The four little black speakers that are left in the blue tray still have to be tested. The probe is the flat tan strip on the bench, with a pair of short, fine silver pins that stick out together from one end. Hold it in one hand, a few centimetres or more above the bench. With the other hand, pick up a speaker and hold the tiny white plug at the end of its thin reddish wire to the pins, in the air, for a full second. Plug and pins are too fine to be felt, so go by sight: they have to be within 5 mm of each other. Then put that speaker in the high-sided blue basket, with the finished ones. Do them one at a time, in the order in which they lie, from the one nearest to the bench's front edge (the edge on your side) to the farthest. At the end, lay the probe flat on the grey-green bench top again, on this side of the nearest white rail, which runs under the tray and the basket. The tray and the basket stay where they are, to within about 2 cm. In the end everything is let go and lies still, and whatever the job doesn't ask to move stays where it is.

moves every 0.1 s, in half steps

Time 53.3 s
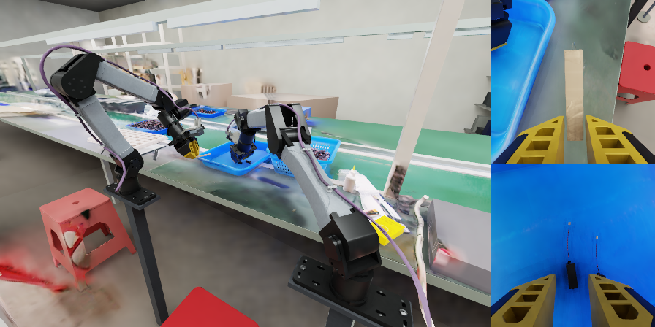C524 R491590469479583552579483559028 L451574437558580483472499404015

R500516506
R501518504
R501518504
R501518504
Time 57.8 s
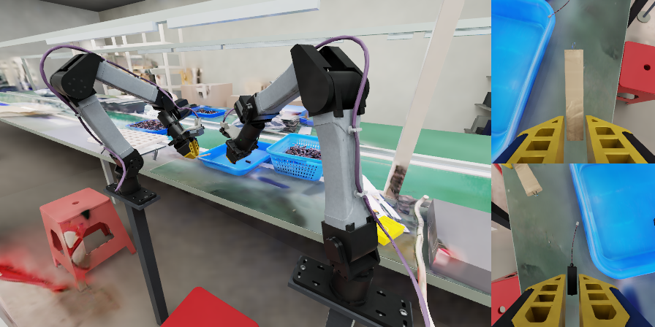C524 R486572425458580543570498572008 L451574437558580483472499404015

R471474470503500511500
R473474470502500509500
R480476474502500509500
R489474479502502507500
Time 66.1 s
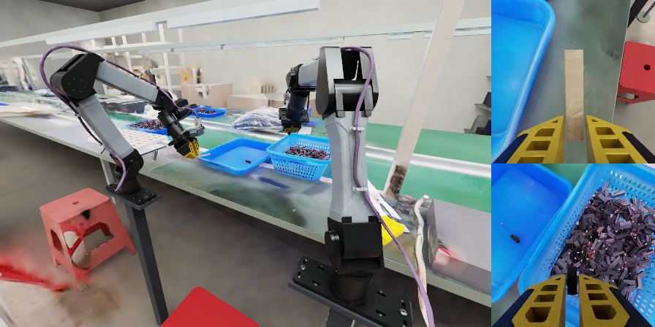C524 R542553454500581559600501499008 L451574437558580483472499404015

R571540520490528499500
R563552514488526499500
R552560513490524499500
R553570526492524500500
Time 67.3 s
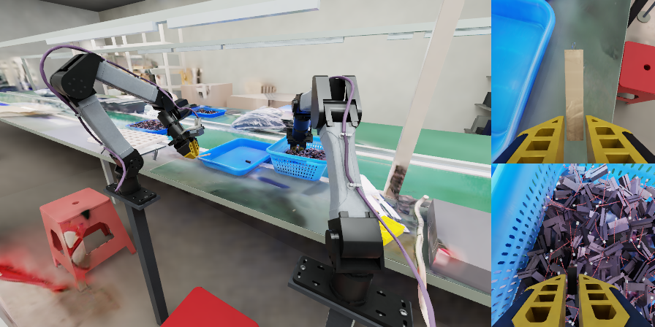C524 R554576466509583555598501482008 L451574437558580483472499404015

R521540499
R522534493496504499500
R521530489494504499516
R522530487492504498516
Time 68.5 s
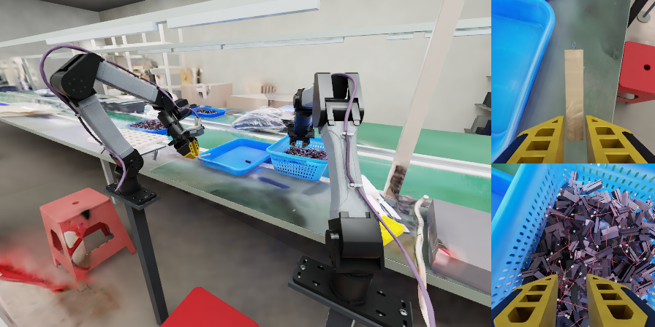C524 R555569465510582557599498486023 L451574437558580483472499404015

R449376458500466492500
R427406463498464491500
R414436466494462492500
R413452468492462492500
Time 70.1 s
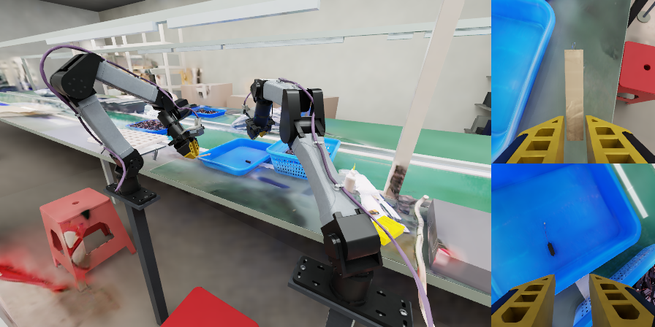C524 R510564467489583555585480548029 L451574437558580483472499404015

R458558504498472493500
R463556507499476496500
R466556504499482498500
R468554502496484499500
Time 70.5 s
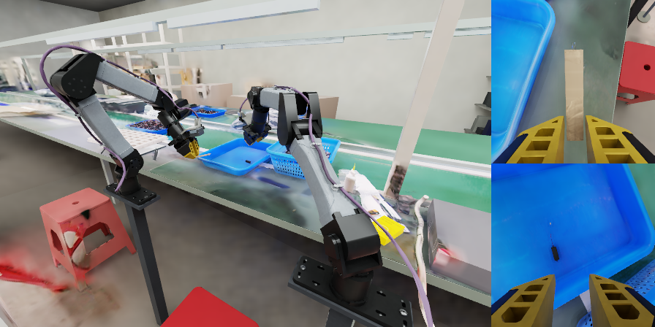C524 R507570468488583554581477554029 L451574437558580483472499404015

R469548500498486501500
R471542501498486501500
R473534499498488501500
R476524498498488501500
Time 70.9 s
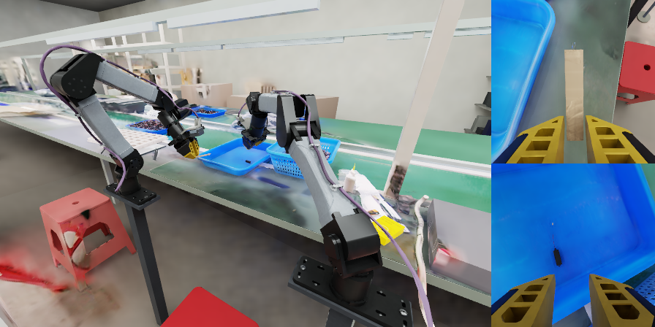C524 R505575469487583554580477555029 L451574437558580483472499404015

R476526496498490501500
R474526496498490501500
R474526496498490501500
R477530494496490501500
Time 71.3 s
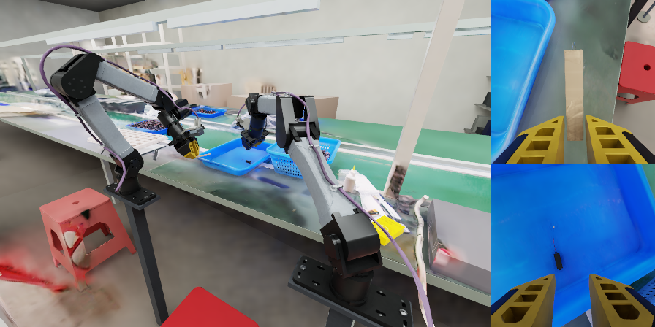C524 R504575470486582555580476556029 L451574437558580483472499404015

R480532491494492500500
R482528491494492500500
R482522491496492501500
R482516491496492501500
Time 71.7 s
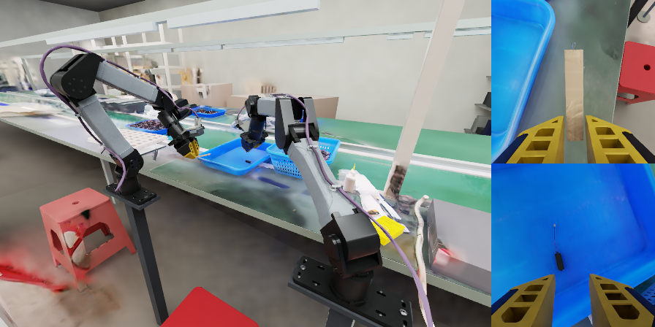C524 R504577470486583554580477556029 L451574437558580483472499404015

R482514491496492501500
R484514490496492501500
R490512491496494501500
R495508495
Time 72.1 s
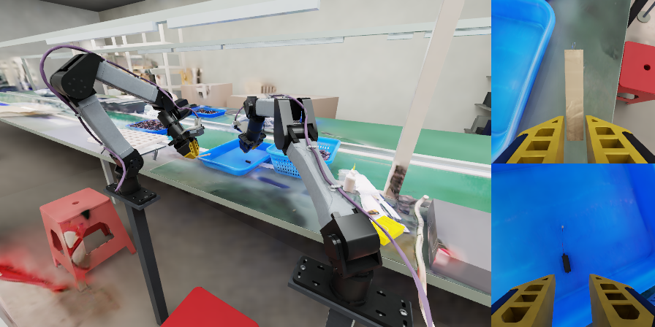C524 R502578470484583553578478559029 L451574437558580483472499404015

R501506496
R503506497
R505506497
R505504497
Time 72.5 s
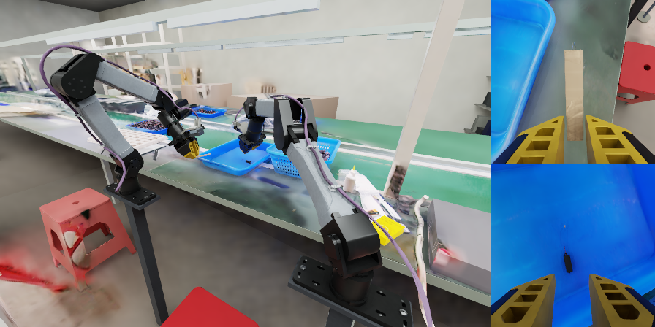C524 R501579469483584552577478559029 L451574437558580483472499404015

hold
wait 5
R501506504
R500514508500500498500
R498530514501500496500
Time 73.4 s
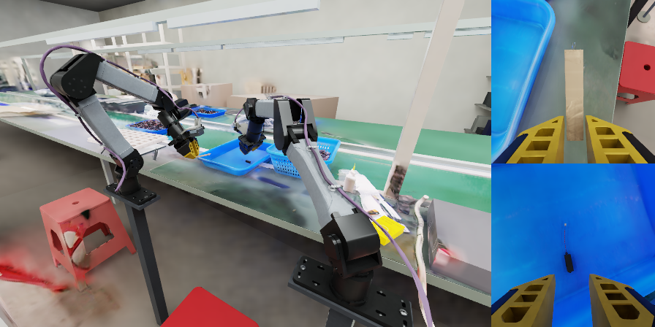C524 R501581469484585551577479560029 L451574437558580483472499404015

R497538518503500495500
R498532522506500493500
R496508524509500496500
R496500526511500497500
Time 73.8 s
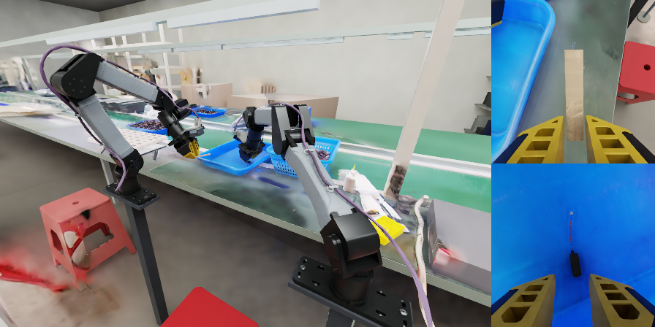C524 R502590469485587547576480561029 L451574437558580483472499404015

R496494526513500497500
R496492526515500498500
R496494526515502498500
R497498520511502497500
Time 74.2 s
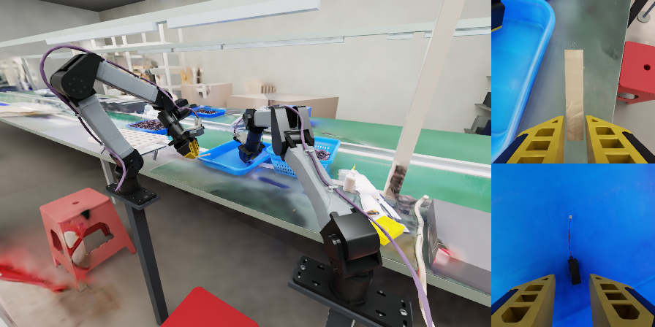C524 R501591470485586549576478561029 L451574437558580483472499404015

R498500516509502496500
R498504514509502498500
R498508514507502498500
R498506510505502497500
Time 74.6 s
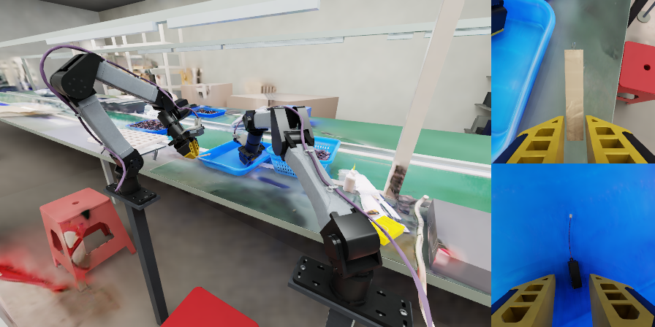C524 R501593471485585550576478561029 L451574437558580483472499404015

R499496512507502498500
R497496512507502498500
R497496512507502498500
R499496512507502498500
R499496512507502498500
R498496510507502498500
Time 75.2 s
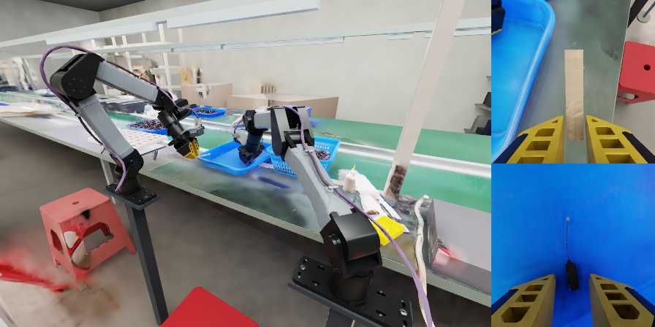C524 R501592472485585551576477560029 L451574437558580483472499404015

R498498508
R497502503
R498504500
R499506498
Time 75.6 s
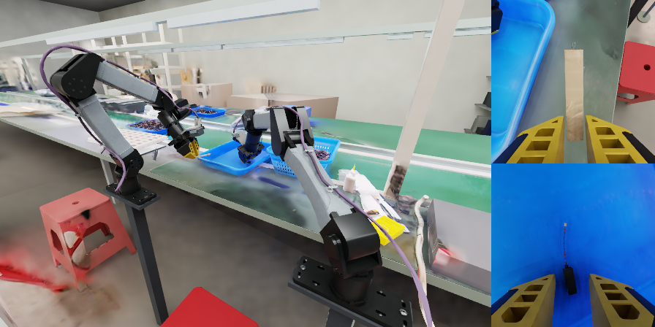C524 R501592473486583553576475559029 L451574437558580483472499404015

R501504496
R501504496
hold
hold
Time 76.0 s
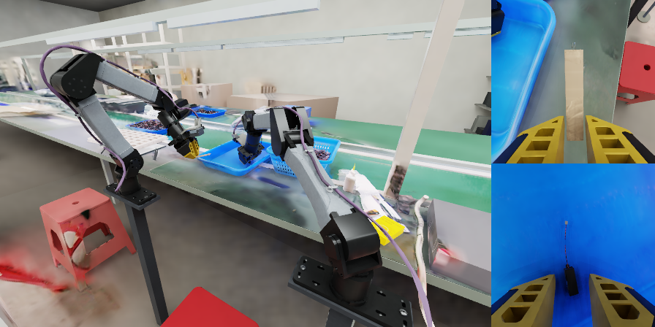C524 R501593472486584553576475560029 L451574437558580483472499404015

hold
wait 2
R500496498
R500496498
R500496498498500500477
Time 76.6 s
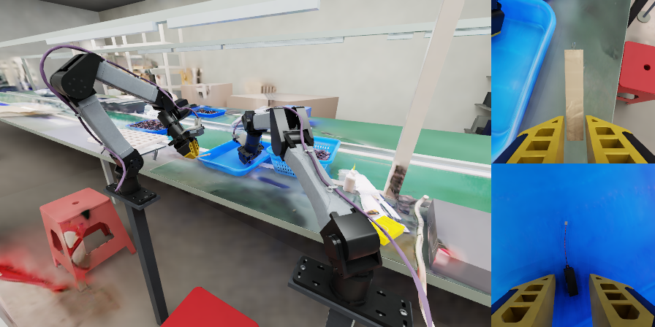C524 R501593472486584553576475560023 L451574437558580483472499404015

R500496498498500500477
R500496498498500500489
R500496500
R500496500
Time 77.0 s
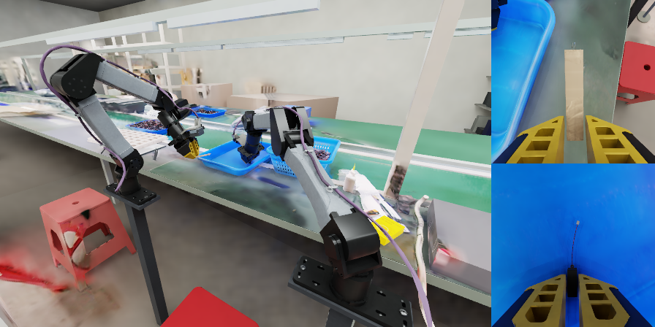C524 R501593472486584552576475560008 L451574437558580483472499404015

R500494502
R499480506504498501500
R498468508508498502500
R498446510511500505500
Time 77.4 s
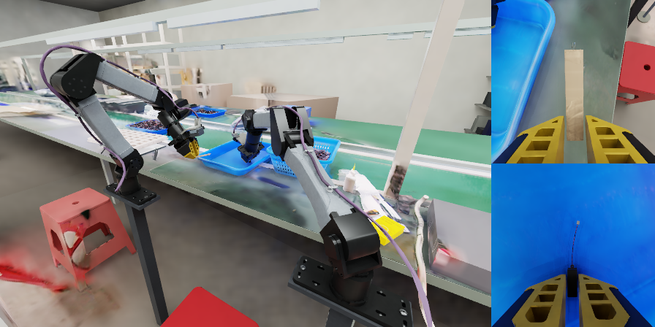C524 R501592472486584552576475560008 L451574437558580483472499404015

R497420512515500506500
R497390512521500507500
R497362514525500508500
R487350501524498510500
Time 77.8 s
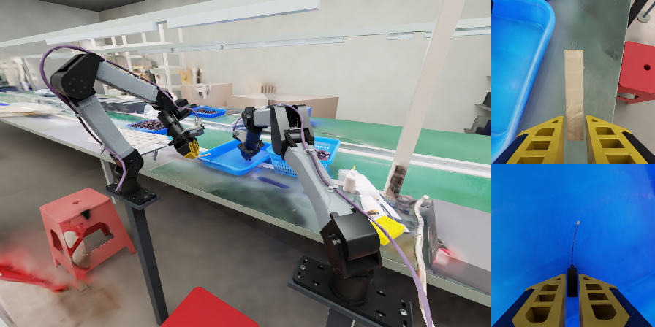C524 R501587472486583555576474559008 L451574437558580483472499404015

R478354488520498509500
R464378464514494512500
R452412438505494514500
R453440432500494515500
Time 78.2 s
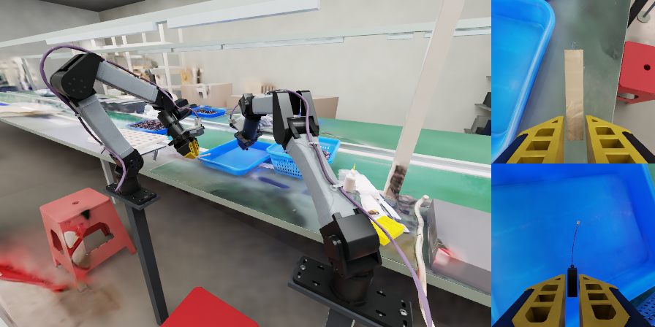C524 R497575466483581556575474561008 L451574437558580483472499404015

R455444435504494517500
R459440436507494522500
R463436441508494525500
R468432438510494527500
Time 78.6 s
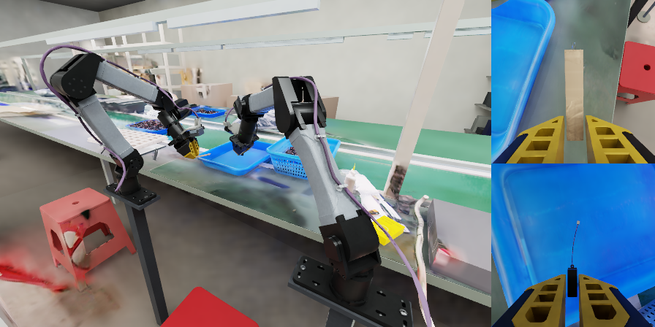C524 R492576453479584550574481565008 L451574437558580483472499404015

R471434435511494528500
R476444432510492527500
R477448430509492529500
R477450428509492529500
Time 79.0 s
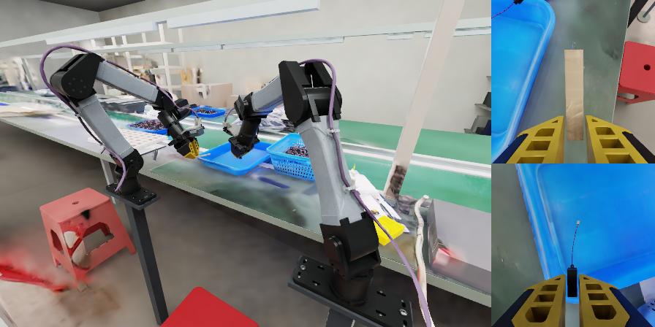C524 R491575441472584546573488567008 L451574437558580483472499404015

R479456420507492529500
R480452449508494525500
R473452452510494525500
R471458453510494525500
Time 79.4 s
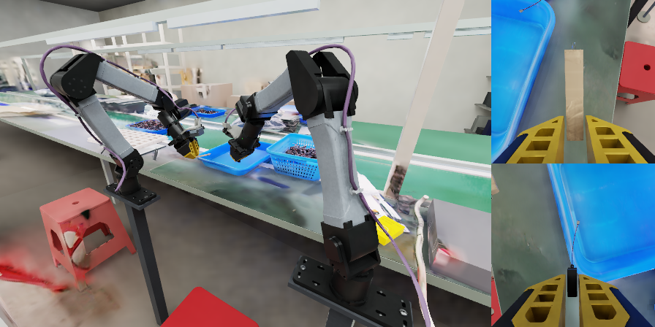C524 R490574430465583544572493569008 L451574437558580483472499404015

R472468439507492522500
R473462454507494520500
R466458473510496519500
R463458482510498519500
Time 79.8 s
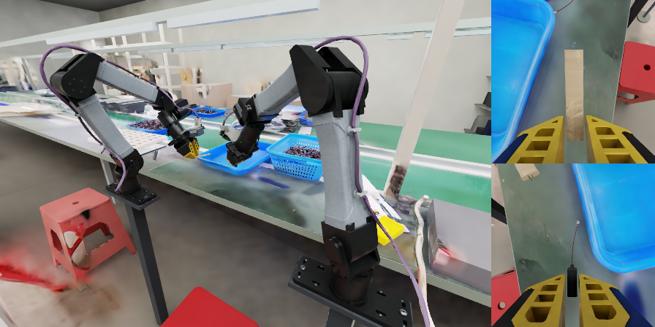C524 R487575423461582542570497571008 L451574437558580483472499404015

R463464484508498517500
R467466483506498516500
R472466487506498516500
R480466491507500514500
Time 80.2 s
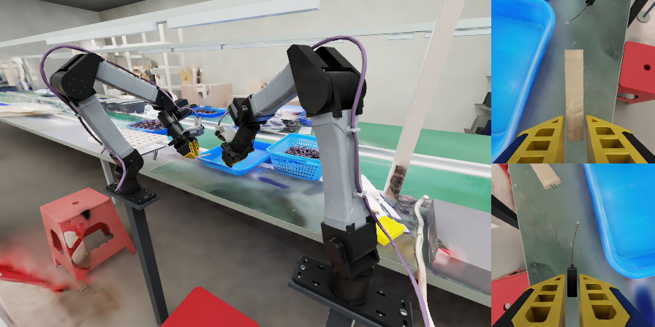C524 R483574421459582541569499572008 L451574437558580483472499404015

R479468495509500515500
R476468496509500513500
R474468497509500513500
R479468501509500513500
